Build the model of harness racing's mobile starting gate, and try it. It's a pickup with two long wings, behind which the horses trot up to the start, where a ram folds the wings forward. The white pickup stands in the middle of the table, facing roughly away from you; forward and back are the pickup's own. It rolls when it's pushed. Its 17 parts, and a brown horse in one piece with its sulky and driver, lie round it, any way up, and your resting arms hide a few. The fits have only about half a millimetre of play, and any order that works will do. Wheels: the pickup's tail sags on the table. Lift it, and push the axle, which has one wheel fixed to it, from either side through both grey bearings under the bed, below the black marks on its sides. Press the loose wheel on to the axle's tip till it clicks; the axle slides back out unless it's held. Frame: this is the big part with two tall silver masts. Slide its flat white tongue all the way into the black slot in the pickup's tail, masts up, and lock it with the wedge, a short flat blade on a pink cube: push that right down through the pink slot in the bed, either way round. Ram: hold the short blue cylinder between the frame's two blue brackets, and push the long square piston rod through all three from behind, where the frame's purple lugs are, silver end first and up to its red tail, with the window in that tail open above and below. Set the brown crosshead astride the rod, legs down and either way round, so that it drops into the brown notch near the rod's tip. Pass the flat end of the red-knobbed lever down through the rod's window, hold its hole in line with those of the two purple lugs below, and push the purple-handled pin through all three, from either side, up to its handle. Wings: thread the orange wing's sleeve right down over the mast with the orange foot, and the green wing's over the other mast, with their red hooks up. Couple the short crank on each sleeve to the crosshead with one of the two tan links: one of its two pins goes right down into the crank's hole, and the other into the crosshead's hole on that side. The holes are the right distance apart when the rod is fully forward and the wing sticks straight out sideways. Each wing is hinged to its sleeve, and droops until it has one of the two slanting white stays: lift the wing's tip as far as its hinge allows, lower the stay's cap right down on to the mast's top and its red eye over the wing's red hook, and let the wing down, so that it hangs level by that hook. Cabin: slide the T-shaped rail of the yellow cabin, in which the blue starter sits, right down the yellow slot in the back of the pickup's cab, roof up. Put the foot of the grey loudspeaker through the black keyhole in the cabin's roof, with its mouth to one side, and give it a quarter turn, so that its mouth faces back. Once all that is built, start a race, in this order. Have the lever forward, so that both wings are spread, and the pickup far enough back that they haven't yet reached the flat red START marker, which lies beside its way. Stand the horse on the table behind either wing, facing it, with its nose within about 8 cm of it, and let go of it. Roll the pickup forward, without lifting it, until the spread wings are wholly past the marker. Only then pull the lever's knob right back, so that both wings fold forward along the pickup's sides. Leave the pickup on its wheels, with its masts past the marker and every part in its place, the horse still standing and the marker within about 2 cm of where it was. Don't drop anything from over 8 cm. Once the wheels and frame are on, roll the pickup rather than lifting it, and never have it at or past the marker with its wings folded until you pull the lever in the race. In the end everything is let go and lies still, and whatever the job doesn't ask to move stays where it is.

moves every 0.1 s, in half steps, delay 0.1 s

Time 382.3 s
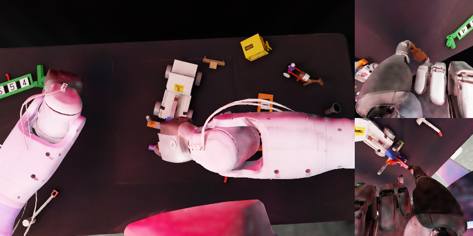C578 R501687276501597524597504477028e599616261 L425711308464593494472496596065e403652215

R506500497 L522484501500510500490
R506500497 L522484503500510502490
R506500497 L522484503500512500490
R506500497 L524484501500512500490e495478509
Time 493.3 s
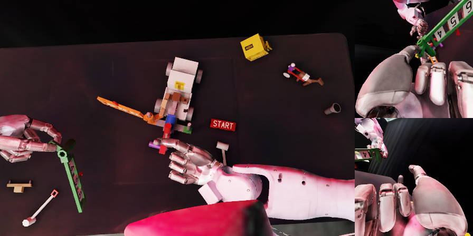C578 R490681272418449526550414489032e611660238 L433672272592522468495588547009e388612195

R475492507503500508500 L524498499492486471493
R475494509503500510500 L526498499494486469493
R475500509503498510500 L528500504494484469493
R477502509503498508500 L526500505494484469493
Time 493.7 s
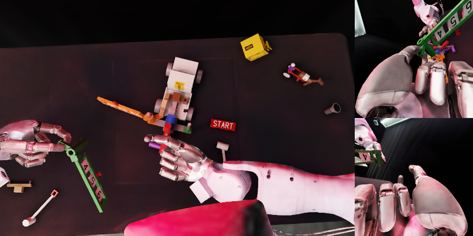C578 R485679274421443524556418488032e606663240 L438670273598499478510590543009e388613196

R477504509501498508500e474526497 L523498507496484467493
R476506511503498508500e472526496 L523498509496484467493
R476508511503498508500 L523500511496484467493
R476508511503498508500 L520500513498484467493
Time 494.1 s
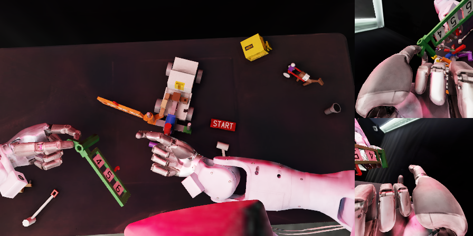C578 R480681276425438522561422487032e600668240 L443670275596475491527587542009e389615199

R477508509501500508500 L518500513498486467493
R479506509501500508500 L517500512500486468493
R487502506 L511500508501492480493
R487502506501498504500 L509500505500492482493
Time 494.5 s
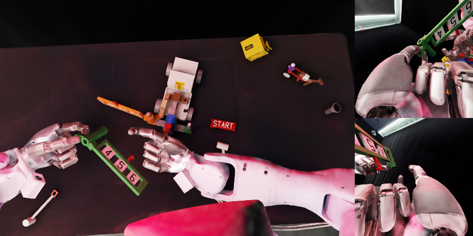C578 R475682278428434521565425486032e594671241 L446669278589454501541579546009e390619206

R483504508501498506500 L509498509501488476493e501534504
R485502506 L509500505501492480493e500536498
R487500506501500504500 L506502503503492480493
R487498506 L505500507503492478493
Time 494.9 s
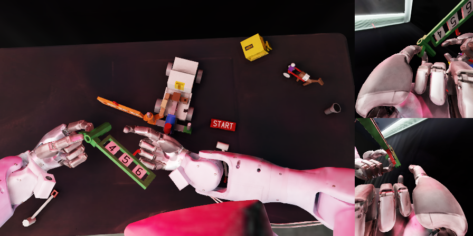C578 R473683280430431520568428486032e591672242 L447669279580441506549572550009e391624207

R485496506501500504500 L507500505503492480493
R489498505 L506500503502494486493e501528492
R492496503 L504502501501498492493e498526486
R492494503 L500502500501498494493
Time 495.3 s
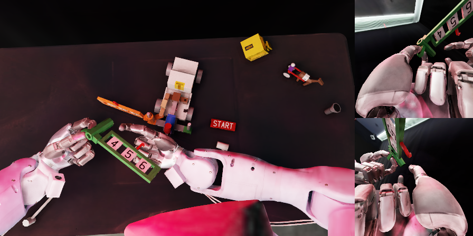C578 R470683281432430520569429486032e588673242 L448669280572431509555564554009e392629209

R492492503 L502500500501498494493
R494494503502498502500 L502498502501498494493
R494494503 L502500502501498494493e500518486
R494494503 Le498522482
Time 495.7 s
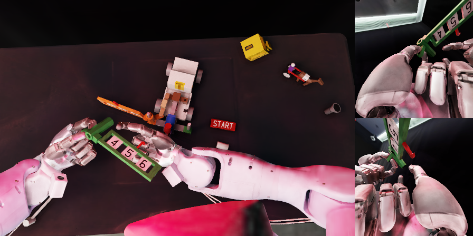C578 R469682281432429519570430486032e586673243 L448669281569428509556561556009e392631208

R494496503 L500502498501498496493
R494496503
R494496503 L502500500501498496493
R496496503 L502500502e500518488
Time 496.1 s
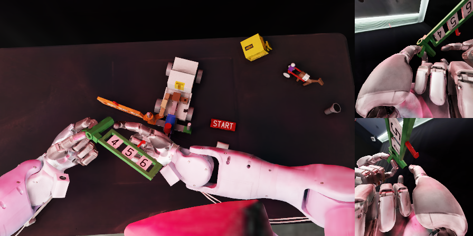C578 R467681282433429519570430486032e585673243 L448669280567426510557559557009e392634206

R496496501 L502500502501498496493e500522484
R494496501 L500502500501498496493
R494494503 L502500500501498496493
R494494503 L502500500501498494493
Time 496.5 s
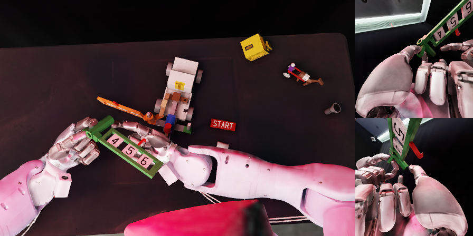C578 R466680282433429519570430486033e584673244 L448669281565425510558558558009e392637204

R494496503
R496498501 Le500518482
Le500518482
hold
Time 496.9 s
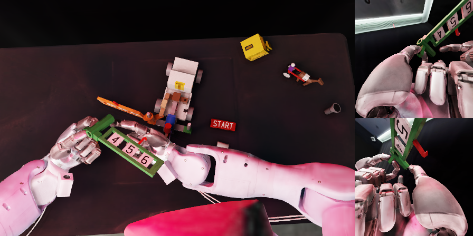C578 R465679282433429519570430486033e584673244 L448669281563423510559556559009e392639203

hold
hold
hold
hold
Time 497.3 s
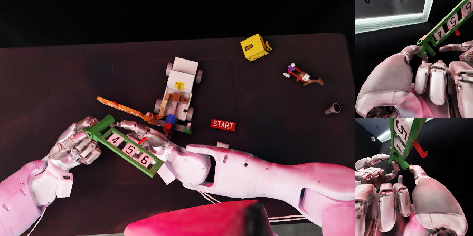C578 R465679282432429519570430486033e584673244 L448669281563423511559556559009e392639203

hold
hold
hold
R489486505
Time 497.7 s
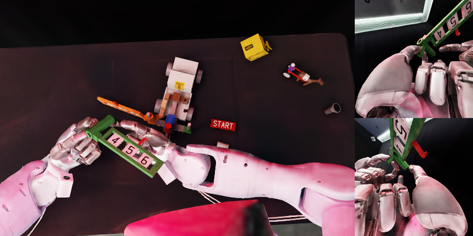C578 R465679282432429519570430486033e583673244 L448669281563423511559556558009e392639203

R479472507502502500500
R479472505
R483480504
R488486502500500498495
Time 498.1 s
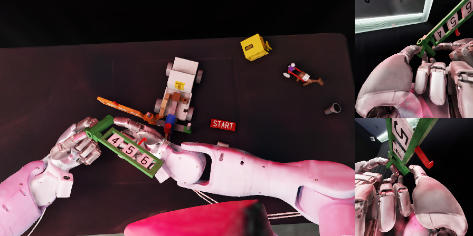C578 R461675283433428519570430484033e581673246 L448669281563423511559556558009e392639203

R492490501500500498495
R498496502500500500469
R500500500500500500472
R500500500500500500485
